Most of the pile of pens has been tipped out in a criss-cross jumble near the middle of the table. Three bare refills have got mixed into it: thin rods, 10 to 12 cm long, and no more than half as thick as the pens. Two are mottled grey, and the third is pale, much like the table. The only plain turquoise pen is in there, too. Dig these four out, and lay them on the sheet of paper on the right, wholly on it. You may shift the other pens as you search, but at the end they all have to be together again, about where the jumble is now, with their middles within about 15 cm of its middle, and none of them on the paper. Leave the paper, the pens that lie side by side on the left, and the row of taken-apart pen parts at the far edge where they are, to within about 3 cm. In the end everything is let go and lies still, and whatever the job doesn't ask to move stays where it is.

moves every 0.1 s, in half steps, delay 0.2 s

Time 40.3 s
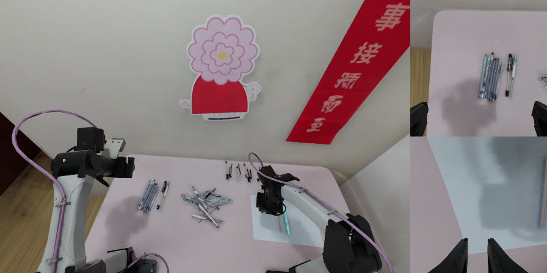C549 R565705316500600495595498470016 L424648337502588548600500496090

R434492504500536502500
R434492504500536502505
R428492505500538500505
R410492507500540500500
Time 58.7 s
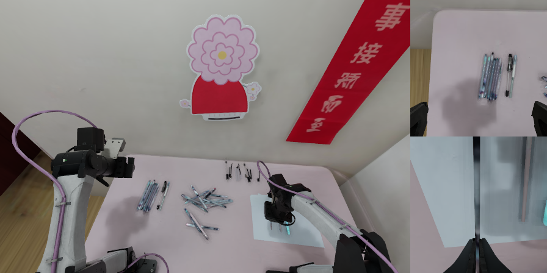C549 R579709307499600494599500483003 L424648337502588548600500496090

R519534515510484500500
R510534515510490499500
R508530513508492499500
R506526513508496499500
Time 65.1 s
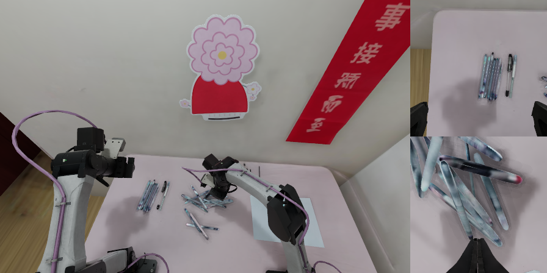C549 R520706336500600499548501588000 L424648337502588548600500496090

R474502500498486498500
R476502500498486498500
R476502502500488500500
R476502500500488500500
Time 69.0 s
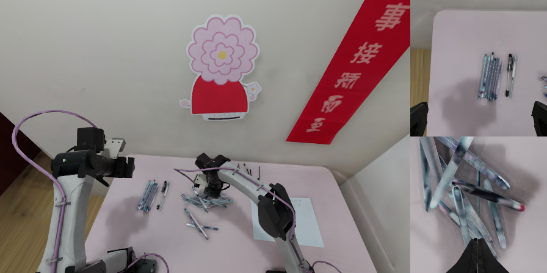C549 R513709338500600499537501593000 L424648337502588548600500496090

R505552505
R503546508
R501538508
R503534506
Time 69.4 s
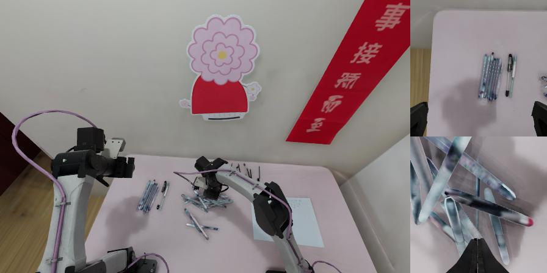C549 R513715338501600498537502593000 L424648337502588548600500496090

R505532503
R508532501
R513524494
R516518485
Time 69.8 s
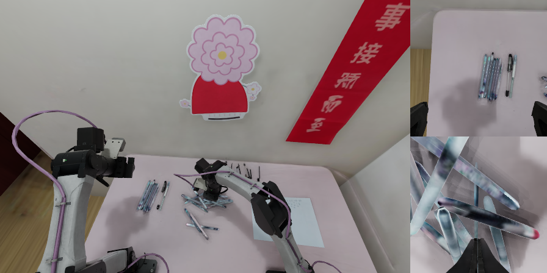C549 R513719338501600499537501593000 L424648337502588548600500496090

R519510481
R517496481
R523494476
R526494470
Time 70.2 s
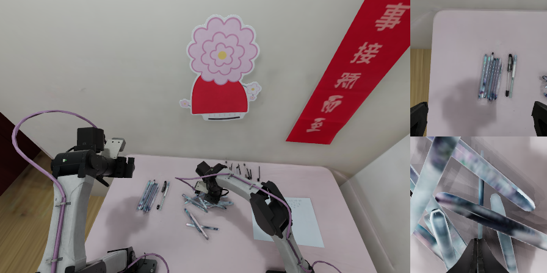C549 R515722336501600499537501593000 L424648337502588548600500496090

R526494470500502500506
R518490475500502500506
R509486493502502502510
R501486506502502502509
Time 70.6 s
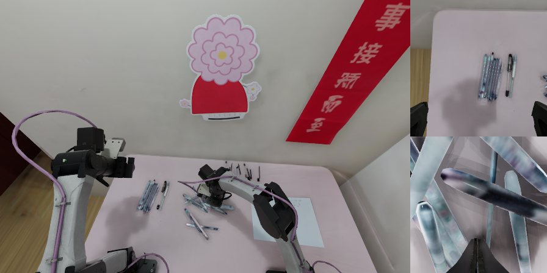C549 R518723332502600498537502593003 L424648337502588548600500496090

R498484512502502502505
R498484512
R496488515502502502509
R500496514500502500509
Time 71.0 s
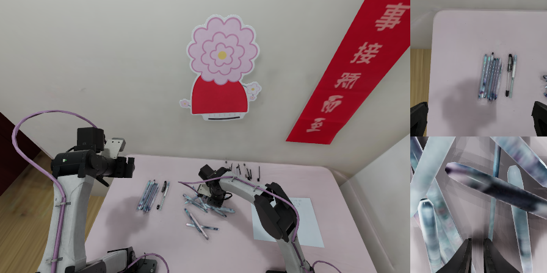C549 R517721334500600499537501593012 L424648337502588548600500496090

R500500516498502500505
R500502516
R503502510
R507500505
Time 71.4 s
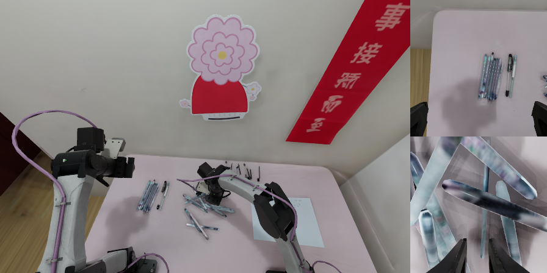C549 R515721335500600499536501593018 L424648337502588548600500496090

R509500503
R509500505
R507500505
R503498504
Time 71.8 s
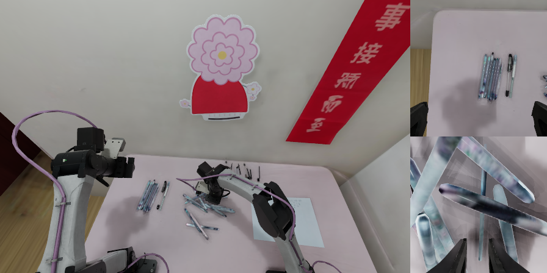C549 R516721336501600499537501593018 L424648337502588548600500496090

hold
hold
hold
hold
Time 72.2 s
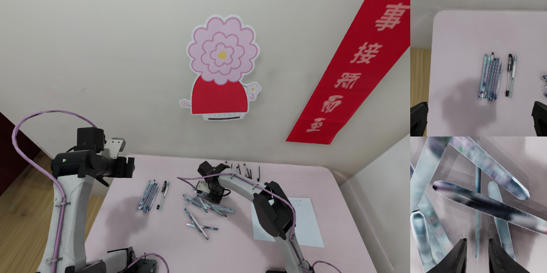C549 R516721336501600499537501593018 L424648337502588548600500496090

hold
R500506500
R500508500500502500500
R500512500
R498514500
R498516500502504500500
R498518500
R498514500
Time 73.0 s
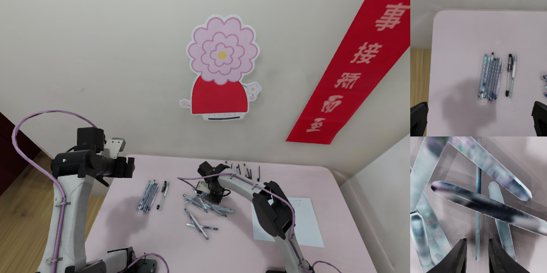C549 R516722336501600498537501593018 L424648337502588548600500496090

R500514500
R502512498
R502512498
R501510496
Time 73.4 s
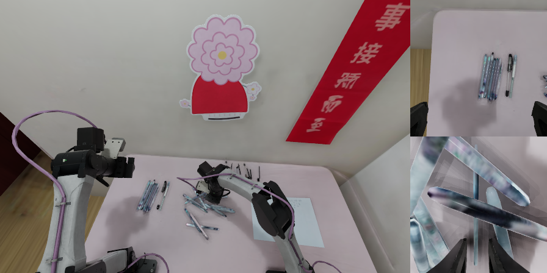C549 R516722337500600499537501593018 L424648337502588548600500496090

R501510496
R502510498
R502510498
R502510498
R501510496
R502510498
R503510495
R503508495
R503508495
R503508495
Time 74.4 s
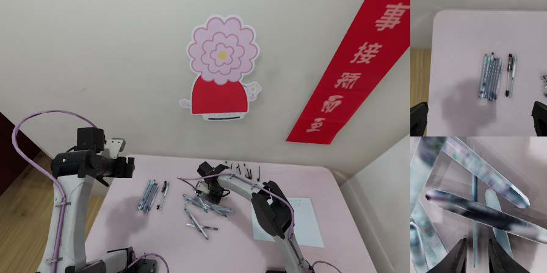C549 R516723337500600499538501593018 L424648337502588548600500496090

R503508495
R503506495498502500495
R503506495498502500495
R503506495500502500492
R503506495500502498493
R503506495500502498495
R503506495500502500495
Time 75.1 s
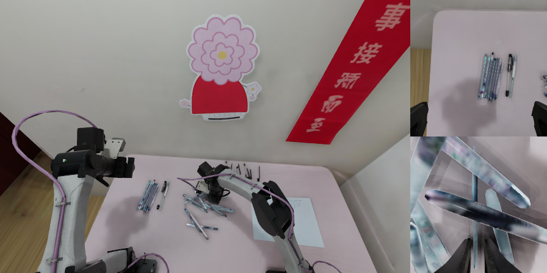C549 R516723337500600499538501593006 L424648337502588548600500496090

R503506495
R501506496
R501506496
R501506496
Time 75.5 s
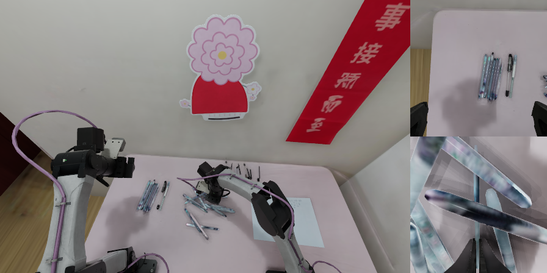C549 R516723337500600499538501592002 L424648337502588548600500496090

R503504495500502498505
R503506495
R504504497
R504504497
R504506497
R509498495
R515490492
R530486483497500496500
R545482475497500492500
R558478471494500489500
R565474472494500487500
R565468472494500487500
R566464470496498486500
